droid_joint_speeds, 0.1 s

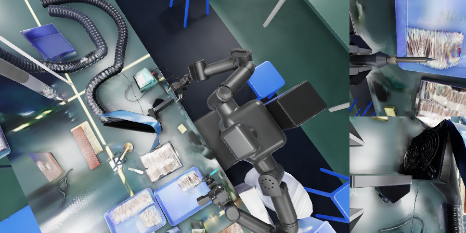R joints 73 -14 -49 -138 -33 30 27, 146 -457 125, 66 5 -75, 8 -100 0, 95. L joints -46 75 -72 -132 152 29 52, 238 131 150, -8 -46 -88, 10 -89 45, 21. Camera 341 -102 1505, -9 -16 -98, -85 52 0

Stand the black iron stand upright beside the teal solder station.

[0.01, 0.00, 0.00, 0.01, 0.00, 0.01, 0.01, 0.12, 0.00, 0.00, 0.00, 0.00, 0.00, 0.00, 0.00, 1.00]
